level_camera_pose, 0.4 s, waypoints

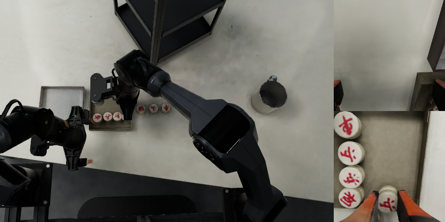R -45 824 267, -12 99 -3, -6 3 100, 23. L -142 829 145, 31 95 3, -2 -2 100, 100. Camera 858, 9 96 28, 100 -9 0
R489706317488599497494503600023 L464707286531595503498498600100

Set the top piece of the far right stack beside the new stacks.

R498703316488599497494503600015 L464708286530595500499500600100
